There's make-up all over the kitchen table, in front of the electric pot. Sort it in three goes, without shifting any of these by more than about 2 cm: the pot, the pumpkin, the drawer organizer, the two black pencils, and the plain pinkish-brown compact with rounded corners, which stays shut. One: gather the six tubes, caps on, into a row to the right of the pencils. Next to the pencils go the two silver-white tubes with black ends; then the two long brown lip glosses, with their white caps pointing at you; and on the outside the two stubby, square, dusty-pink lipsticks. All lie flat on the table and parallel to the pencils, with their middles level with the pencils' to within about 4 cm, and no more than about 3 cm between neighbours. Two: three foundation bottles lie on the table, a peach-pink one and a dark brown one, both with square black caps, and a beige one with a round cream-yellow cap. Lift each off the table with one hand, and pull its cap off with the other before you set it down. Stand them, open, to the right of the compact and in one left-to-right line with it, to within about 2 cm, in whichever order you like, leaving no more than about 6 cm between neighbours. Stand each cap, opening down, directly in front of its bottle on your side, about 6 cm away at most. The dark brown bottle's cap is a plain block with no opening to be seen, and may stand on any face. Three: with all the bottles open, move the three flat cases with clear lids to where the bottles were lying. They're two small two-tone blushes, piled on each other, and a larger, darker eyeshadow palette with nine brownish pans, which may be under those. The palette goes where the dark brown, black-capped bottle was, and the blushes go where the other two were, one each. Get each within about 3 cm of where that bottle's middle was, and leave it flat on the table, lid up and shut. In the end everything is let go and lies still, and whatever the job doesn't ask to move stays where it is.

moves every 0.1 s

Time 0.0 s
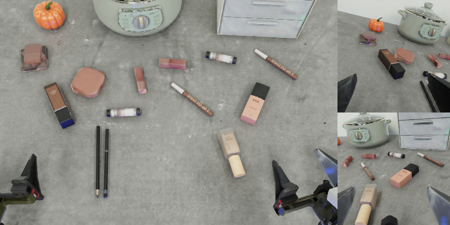C561 R558642306467524591594514530089 L426645306510522597597475496089

R498502509500499499494
R496503518500499499494
R494500527501496496487
R494496533503494494490
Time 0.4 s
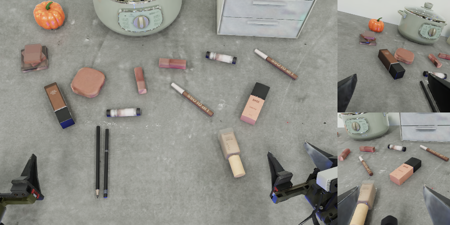C561 R556646312466531589594514531079 L426645306510522597597475496089

R493493535503490491487
R492492536502487488491
R491497534500486486486
R491503533498485486490
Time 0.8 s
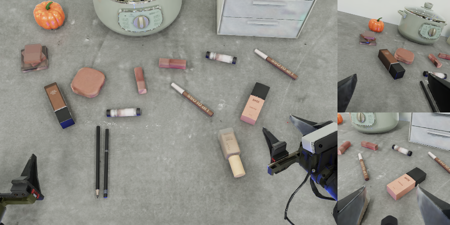C561 R554646325458538583590504544062 L426645306510522597597475496089

R492505532497485486487
R492507531495485485492
R492509530494485485487
R491511529494485486490
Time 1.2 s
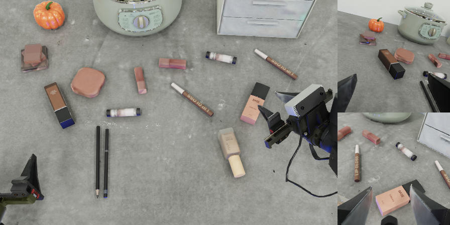C561 R551647339452550572580491559045 L426645306510522597597475496089

R491512528494484486492
R491512528494484486500
R491512527493484486500
R491512527493485486500
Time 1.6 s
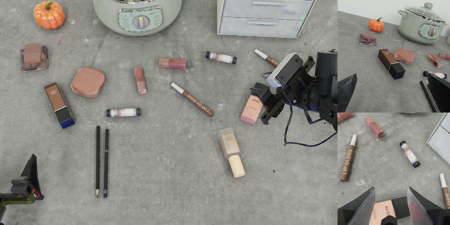C561 R548650352450563559565483574038 L426645306510522597597475496089

R492513527493485486500
R493514527493485485500
R494515526492485485500
R494515525492485486500
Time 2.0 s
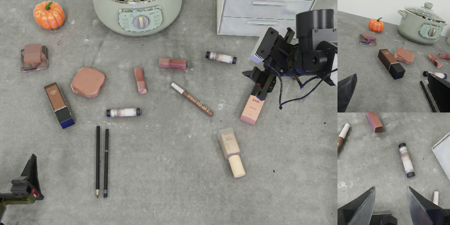C561 R544652365453576546547478585038 L426645306510522597597475496089

R494516524492487487500
R494516521493489489500
R495514513494492493500
R496513509495494496500
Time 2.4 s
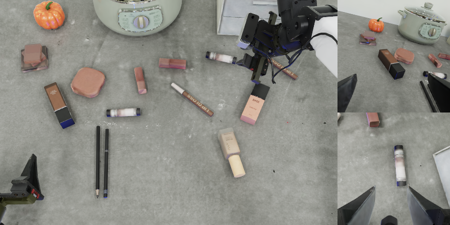C561 R542656375459584535532478592038 L426645306510522597597475496089

R496512510496496497500
R496512510497497498500
R497511507497498498500
R497510505497498499500
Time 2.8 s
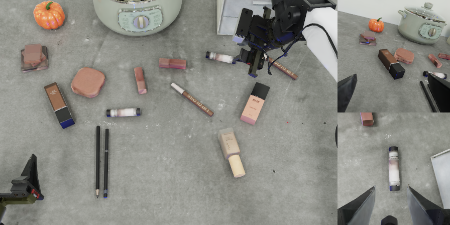C561 R540658380461586532528478593038 L426645306510522597597475496089

R498509502
R497510502
R497510503
R496511504
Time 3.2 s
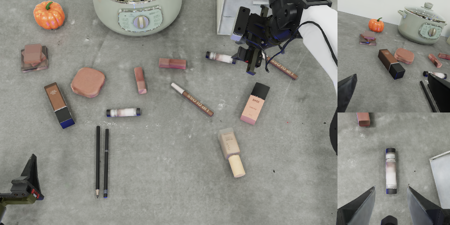C561 R540659382461586531528479594038 L426645306510522597597475496089

R497511503
R498510500
R499508498
R499507498
R499507498
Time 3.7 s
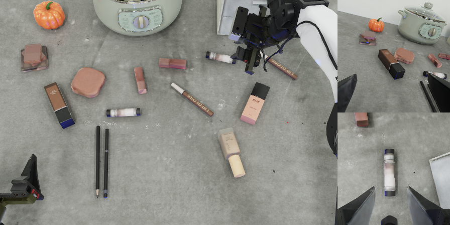C561 R539660383461586531528479594038 L426645306510522597597475496089

R499507498
R499505499
R499503499
hold
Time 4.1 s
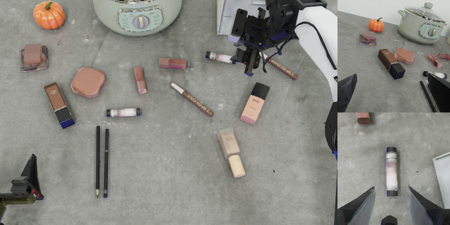C561 R539661382461587530527480594038 L426645306510522597597475496089

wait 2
R496506502
R493512505500499500500
R490517508
R489518509
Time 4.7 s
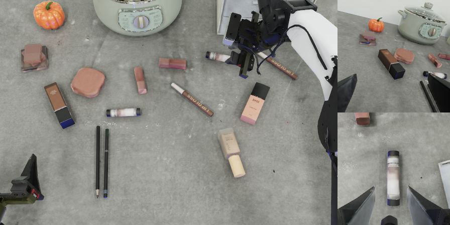C561 R536666384460587528526481595038 L426645306510522597597475496089

R491515509501499500500
R494512508
R497508506
R498505505
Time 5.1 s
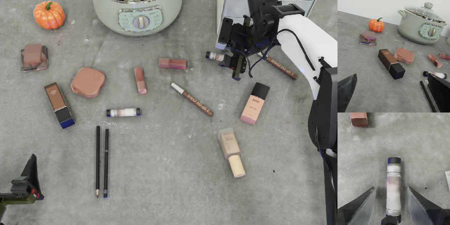C561 R533671386459587528524481595038 L426645306510522597597475496089

R499502503501501500462
R501501502501501500462
R501500501500501499478
R501500501500501499483
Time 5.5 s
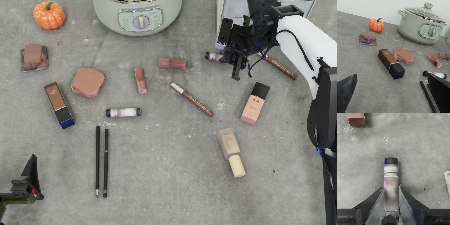C561 R533671386459587529524480595017 L426645306510522597597475496089

R501500501500501499483
R502501501500501500483
R502496501
R500491501
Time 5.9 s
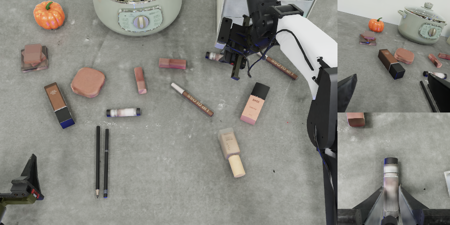C561 R533671386460587529525480595017 L426645306510522597597475496089

R500482500
R500475499
R500480499
R500488500
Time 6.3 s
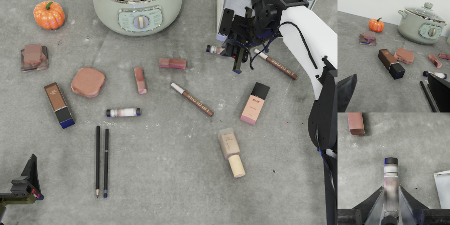C561 R533665387460587529525480595018 L426645306510522597597475496089

R501496499
R501498500
R500497500
R500497500
R500497500
R500497501
R500498500
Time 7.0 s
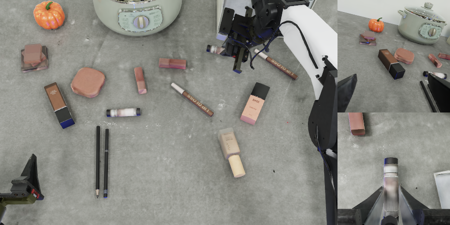C561 R533664386460587529525481595018 L426645306510522597597475496089

hold
hold
hold
hold
R494500493
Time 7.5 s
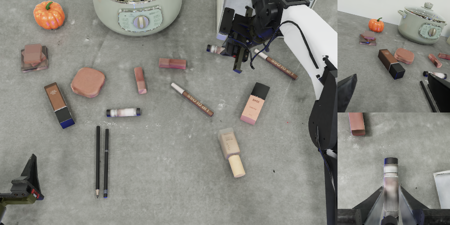C561 R533664386460587529525480595018 L426645306510522597597475496089

R487499484500502500490
R480497478500505500490
R476496476500508501490
R477496476500513502490
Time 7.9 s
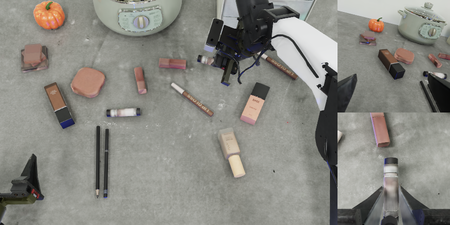C561 R526664376462587530532482593018 L426645306510522597597475496089

R479497476500517503490
R479496477499519503490
R478496478499520503490
R478496477499520503490
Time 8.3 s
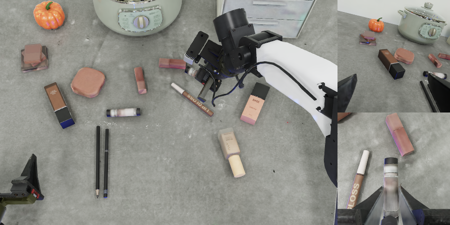C561 R518663366466587535549485586018 L426645306510522597597475496089

R479497476499520503490
R480496476499520503490
R480496476499521503490
R479496476499521503490
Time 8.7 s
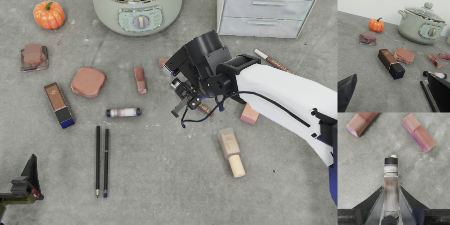C561 R510662355473587540568488572018 L426645306510522597597475496089

R479497476499521503490
R480497476499521503490
R482497476499521503490
R482498475498521503490
